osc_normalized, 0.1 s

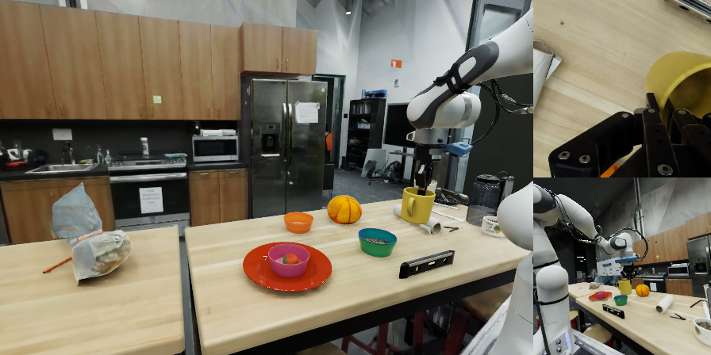R 345 -253 192, 0 2 -100, -16 99 2, 9. Camera -28 661 450, 78 -58 -24, -60 -80 0

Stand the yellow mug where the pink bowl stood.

[0.002, -0.008, -0.101, 0.000, 0.000, 0.000, 0.99]
